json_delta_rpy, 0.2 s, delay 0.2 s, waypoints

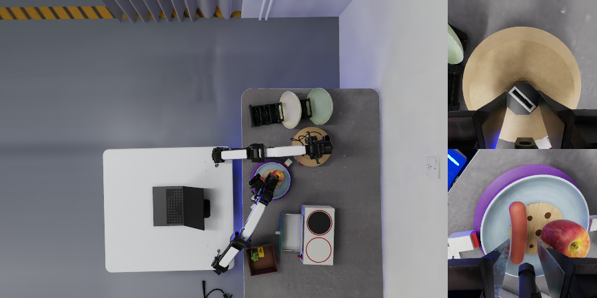R 261 138 90, 13 11 -99, 73 66 17, 36. L 504 333 125, 25 7 -97, 28 -96 0, 40. Camera 63 333 2005, -1 0 -100, 100 -2 -1

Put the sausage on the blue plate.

{"right": {"position": {"x": -20.4, "y": -19.6, "z": 20.0}, "rotation": {"roll": 9.1, "pitch": 3.3, "yaw": -14.9}}, "left": {"position": {"x": -40.2, "y": -9.2, "z": 40.0}, "rotation": {"roll": -8.8, "pitch": 1.9, "yaw": 8.0}, "grip": 0.00}}
